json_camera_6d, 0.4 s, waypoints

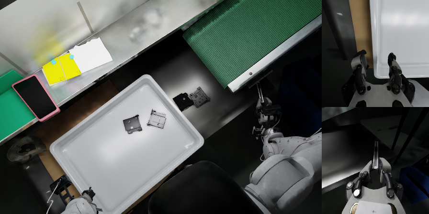R 462 -34 1329, -14 -92 38, 99 -14 3, 16. L -303 351 1140, -16 2 99, 78 -61 14, 58. Camera 1305, 0 -23 -97
{"right": {"position": [0.462, -0.034, 1.329], "rotation": [-0.027, -0.376, -0.926, 0.990, -0.140, 0.028], "gripper": 0.016}, "left": {"position": [-0.303, 0.351, 1.140], "rotation": [-0.609, -0.789, -0.081, 0.776, -0.614, 0.143], "gripper": 0.058}}

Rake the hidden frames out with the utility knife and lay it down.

{"right": {"position": [0.462, -0.034, 1.332], "rotation": [-0.026, -0.375, -0.927, 0.990, -0.139, 0.029], "gripper": 0.000}, "left": {"position": [-0.303, 0.351, 1.140], "rotation": [-0.608, -0.790, -0.081, 0.777, -0.613, 0.143], "gripper": 0.060}}
